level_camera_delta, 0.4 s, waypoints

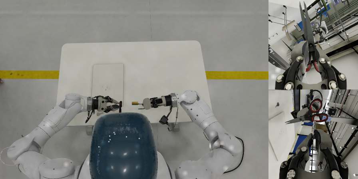R 73 1087 337, -99 3 -16, -1 -99 -17, 7. L -70 1134 350, 96 27 7, 10 -55 83, 15. Camera 1306, 2 93 36, 100 -2 0

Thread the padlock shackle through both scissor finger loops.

R500500500500500500493 L528504498480497493485
